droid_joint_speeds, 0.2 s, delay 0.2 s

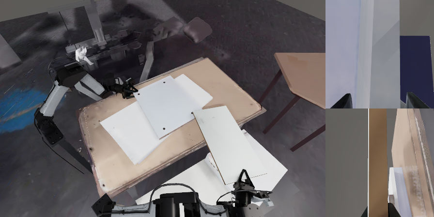R joints -45 147 98 45 -71 89, 518 -606 105, 90 44 -2, -4 3 -100, 10. L joints -4 142 71 68 60 -92, 512 125 67, 44 -90 -1, 6 1 100, 41. Camera 113 -516 873, 42 43 -80, 70 -71 -1

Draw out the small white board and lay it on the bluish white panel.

[0.19, -0.20, -0.42, 0.16, 0.04, -0.03, 1.00, 0.21, -0.01, 0.03, -0.04, 0.19, 0.00, 0.58]
